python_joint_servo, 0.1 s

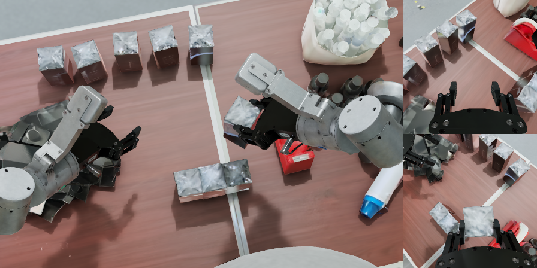R joints 29 56 -52 -124 71 54 -14, 364 -81 255, 37 49 -79, 74 -67 -7, 41. L joints -40 64 78 -108 -61 17 -4, 407 129 192, 48 -61 -63, -74 -67 7, 53. Camera 138 40 1253, 21 -4 -98, -18 -98 0
right.servo_j([0.506, 0.983, -0.908, -2.162, 1.231, 0.935, -0.239])
right.gripper.move(0.041)
left.servo_j([-0.699, 1.126, 1.353, -1.892, -1.058, 0.288, -0.062])
left.gripper.move(0.053)

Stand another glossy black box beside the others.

right.servo_j([0.503, 1.055, -0.954, -2.240, 1.135, 0.889, -0.121])
right.gripper.move(0.000)
left.servo_j([-0.701, 1.118, 1.322, -1.876, -1.132, 0.330, 0.020])
